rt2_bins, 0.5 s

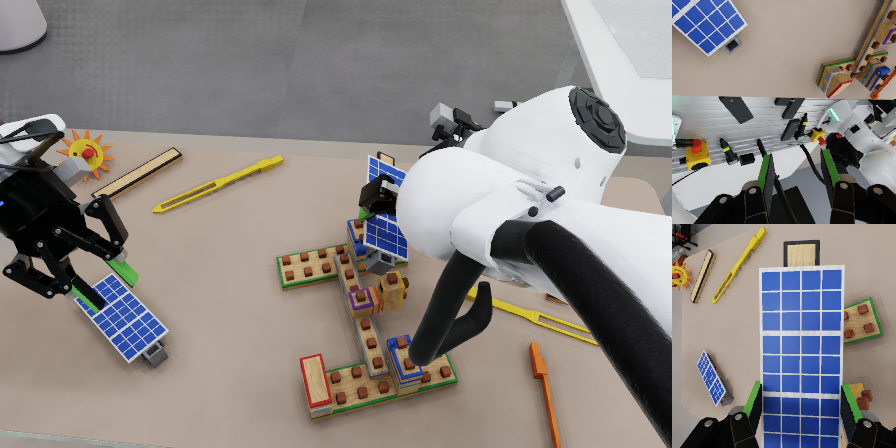R 471 -61 183, 32 47 -82, 3 -87 -49, 72. L 305 264 226, -30 -59 -74, 50 -76 41, 48. Camera 7 -29 738, 63 5 -77, 8 -100 0

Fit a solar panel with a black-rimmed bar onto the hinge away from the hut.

0 137 138 127 112 130 87 162 140 166 128 149 140 167 116
